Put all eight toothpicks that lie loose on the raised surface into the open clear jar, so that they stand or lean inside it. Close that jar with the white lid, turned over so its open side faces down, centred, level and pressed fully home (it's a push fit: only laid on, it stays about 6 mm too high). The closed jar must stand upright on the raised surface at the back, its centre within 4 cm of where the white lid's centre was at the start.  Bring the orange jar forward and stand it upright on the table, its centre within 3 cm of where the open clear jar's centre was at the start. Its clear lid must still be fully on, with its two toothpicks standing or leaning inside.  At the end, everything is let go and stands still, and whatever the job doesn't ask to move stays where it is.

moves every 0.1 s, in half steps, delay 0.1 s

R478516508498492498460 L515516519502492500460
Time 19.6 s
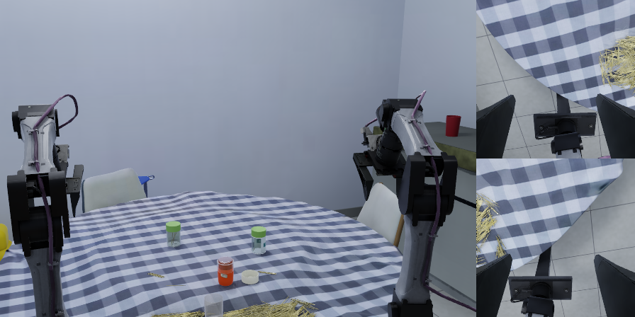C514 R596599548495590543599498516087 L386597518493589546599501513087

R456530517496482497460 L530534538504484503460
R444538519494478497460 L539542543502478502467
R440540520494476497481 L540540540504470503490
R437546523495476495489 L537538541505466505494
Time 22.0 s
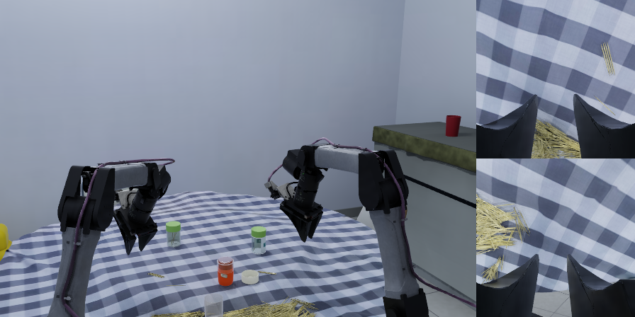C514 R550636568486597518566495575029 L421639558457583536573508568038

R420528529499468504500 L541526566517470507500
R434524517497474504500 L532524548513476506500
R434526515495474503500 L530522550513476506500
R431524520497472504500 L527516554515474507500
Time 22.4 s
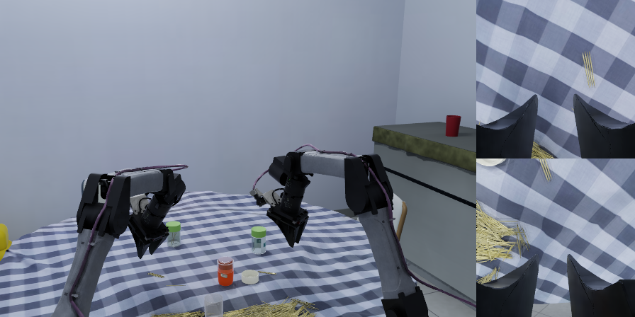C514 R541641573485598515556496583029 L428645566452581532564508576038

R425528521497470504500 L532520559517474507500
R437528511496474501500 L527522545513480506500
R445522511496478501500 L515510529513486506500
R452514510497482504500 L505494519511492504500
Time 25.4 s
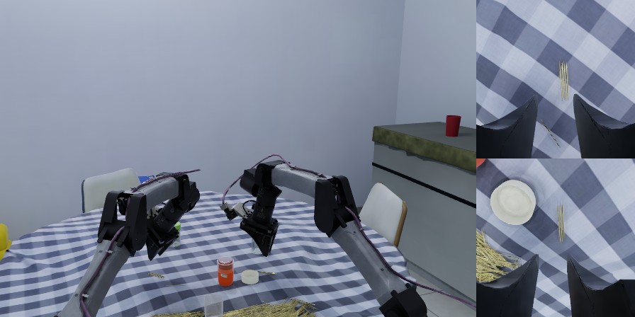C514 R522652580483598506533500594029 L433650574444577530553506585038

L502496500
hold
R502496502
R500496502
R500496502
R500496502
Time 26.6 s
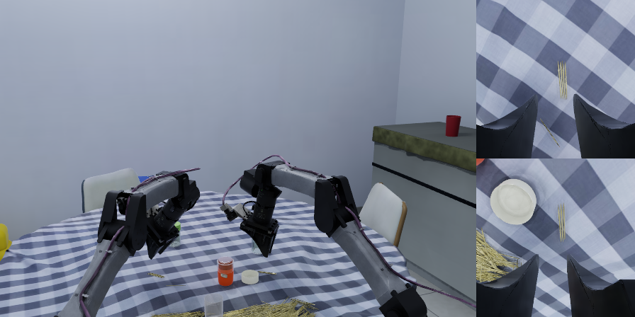C514 R522652580483598506533500594029 L433649574445577531553504584038

R492560513 L487566516481510478500
R494562509 L476578510477510480500
R497568504493500495500 L477582504475508483500
R502562498491500492500 L487576494475508490500
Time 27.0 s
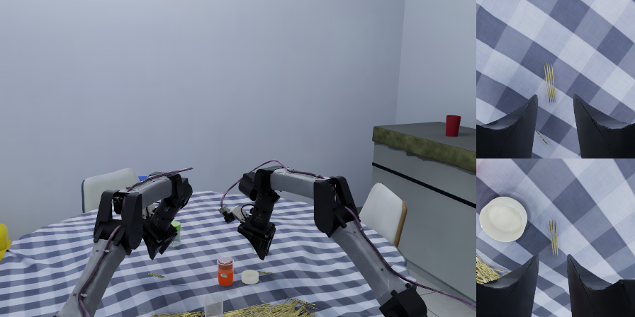C514 R520657583481598510533497594029 L432652578455583532557499582038

R502558498493500495500 L493576495479506492500
R500552498495500495500 L494578499483506495500
R502550498495500495500 L488580500482504497500
R503542496495500495500 L483582493482502499500
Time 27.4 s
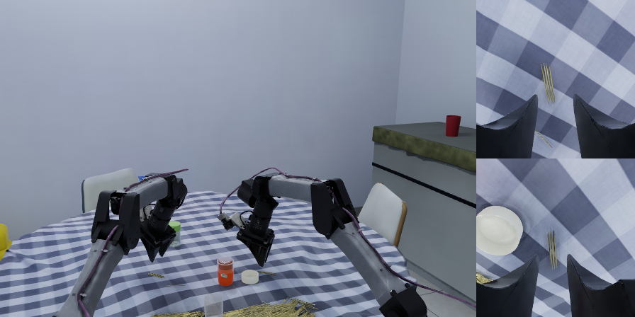C514 R519662584481598509533498594029 L432655579461586532560498580038

R503546494493500495500 L481584491482500501500
R503548494493500495500 L481584491482500501500
R503550494493500495500 L483580491483498503500
R503550494493500495500 L481582491483498503500
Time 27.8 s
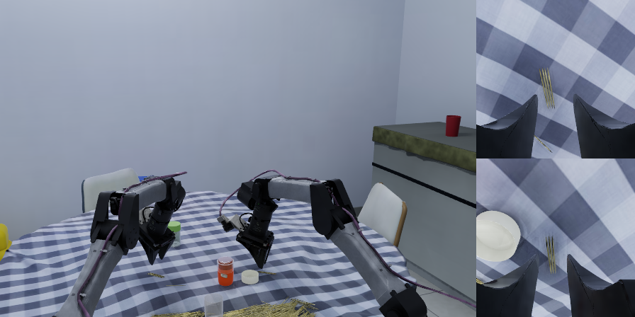C514 R519664584481598509533498594029 L432657580463587531561497579038

R503544492493500495500 L482580489483498503500
R503538492493500495500 L482576487483498503500
R503534492495500495500 L482570487483498503500
R503534492495500495500 L482566489483498503500
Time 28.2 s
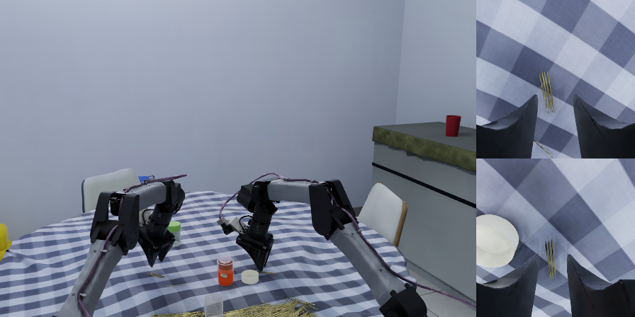C514 R519666585481598509533498594029 L432659580463587531561498579038

R503532492495500495500 L484566489485498503500
R503526494495500495500 L484566489485498503500
R503524494495500495500 L486554489487498502500
R503518496 L491536492491500503500
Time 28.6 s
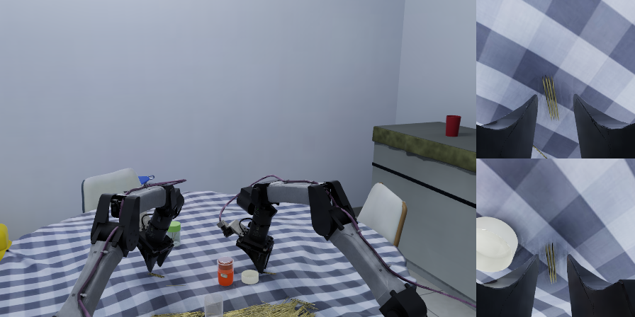C514 R519668584482598508533499594029 L430664579462588527560502580038

R501512496 L496514497
R501512496 L500504500
R501512496 L500504500
R501512496 L495504503
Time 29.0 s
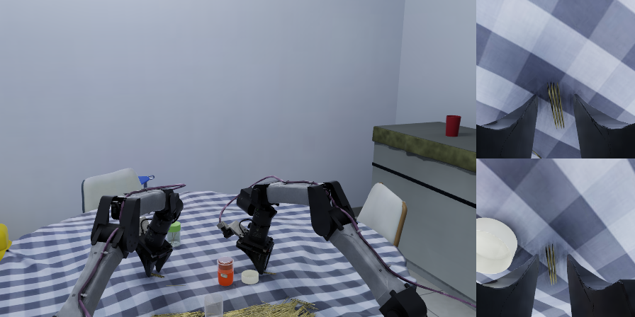C514 R519668584482598507533499594029 L430667579461589525560504580038

R501510496 L491504506
R501510496 L493504507
R503510496 L493504507
R503508496498500498495 L493506505500498500495
R503508496498500498495 L493506505500498500495
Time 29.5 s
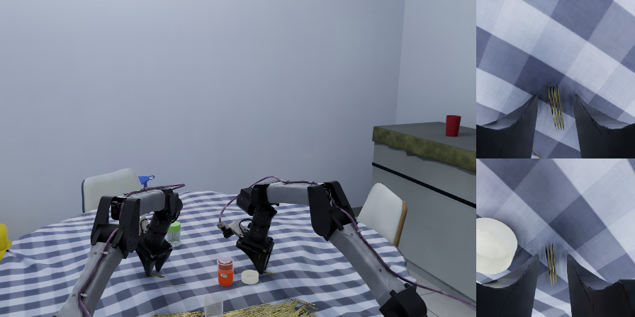C514 R519668584482598507533499594028 L429667579461589525561504579037

R501508496496500497492 L493508503500498500492
R501508496496500499492 L493508503500498500492
R500508498498500500492 L494508501498498502492
R499508496498500500492 L494506499498500502492
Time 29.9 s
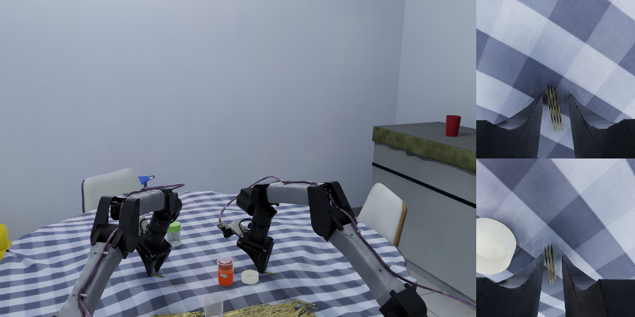C514 R519668584483598508533499594018 L429667580462589526560503580026

R501508494496500499493 L494506501498500502492
R501508494496500499494 L494506499498500502492
R499508494496500499495 L496506499498500502492
R499508496496500501495 L496506499498500502493
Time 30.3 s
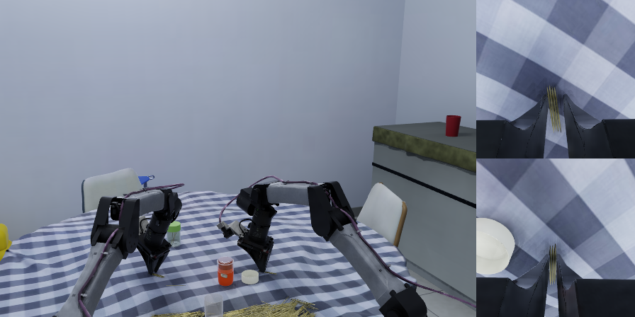C514 R519668585483598508533498594007 L429667580462589526560502580015

R497508495498500502495 L496506497498500502494
R497508495 L494506497498500502495
R499508492 L497506495498500502495
R499508492496498499506 L497506495498500502495
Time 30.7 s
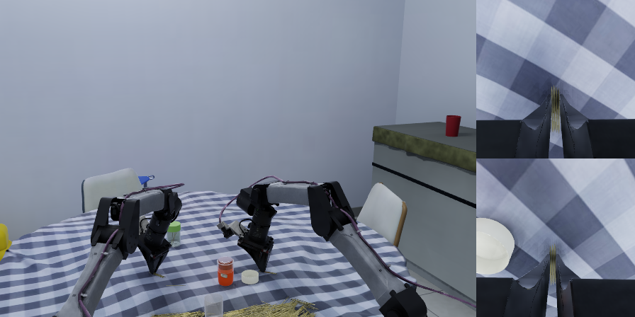C514 R519668585483598508533498594005 L429667581462589526560502580008

R499508492 L497506495498500502495
R499508492 L497506495498500502506
R499508494 L497506495
R499506494 L497506495
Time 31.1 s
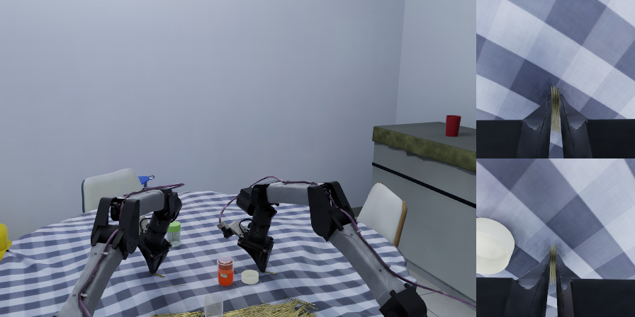C514 R519668585483598508533498594006 L429667581462589526560502580008

R499506494 L497506495
R499504494 L497506495
R500500500500500500500 L500500500500500500500
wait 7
R498474502504500503500 L501472504506500499500
R495446505509500508500 L503446509511500498500
R485418495515500517500 L510424504521508496500
R475390483522500526500 L518400499531514495500
R464374461522500536500 L527394486533522496500
R450360451525500543500 L535388484535528498500
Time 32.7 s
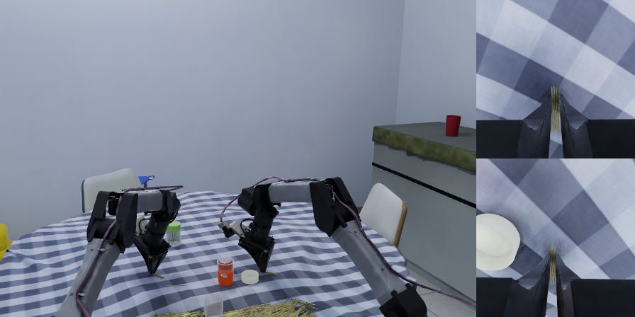C514 R519666582480597511534497594006 L428666579463588531563499578008

R451368447521502542500 L541390485535528498500
R452382441519502542500 L550396482535532498500
R456392437517502544500 L550402480535532498500
R462398438513502541500 L545406477533532500500
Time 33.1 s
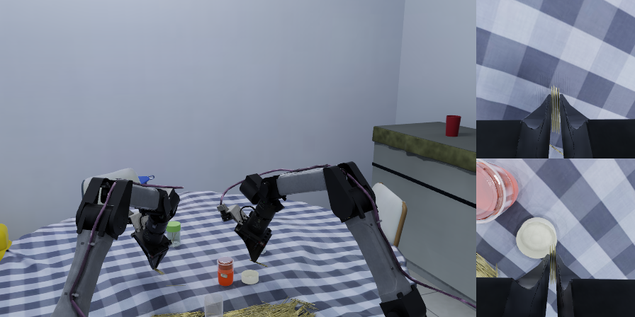C514 R511655575462590520534493594006 L431660576468583546572489568008

R460392438515502541500 L547404478533532498500
R458388438517502544500 L549404478533534498500
R462392438515502541500 L549406478533532496500
R462392437515502541500 L553406477533534496500
